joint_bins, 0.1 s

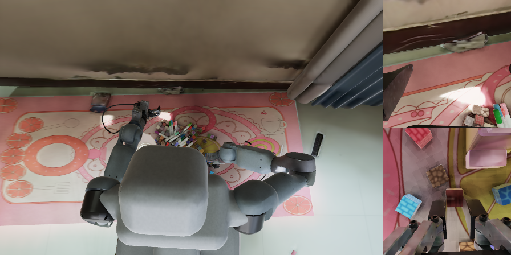R joints -24 44 -69 90 5 -24 -29, 246 -142 21, -5 26 -97, 98 19 0, 19. L joints 71 -72 -23 -102 -16 36 -1, 531 205 229, 79 -14 -60, -17 -99 0, 101. Camera -4 -48 1469, 31 2 -95, 6 -100 0

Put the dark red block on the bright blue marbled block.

128 128 128 128 127 128 128 0 128 128 128 128 128 128 128 255
